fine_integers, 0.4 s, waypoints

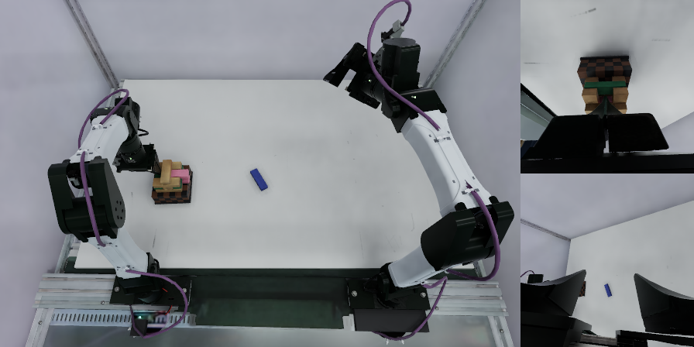R 444 -175 327, 84 29 -46, 0 -85 -53, 92. L 310 328 100, -1 6 -100, 100 7 0, 0. Camera -157 15 945, 49 1 -87, 2 -100 -1
44419,-17472,32715,-23044,3652,-12603,9160,31018,32846,10016,-21108,-22612,-604,0

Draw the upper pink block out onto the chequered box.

44421,-17468,32732,-23039,3650,-12608,9160,30770,34644,14233,-21969,-20848,-2083,0
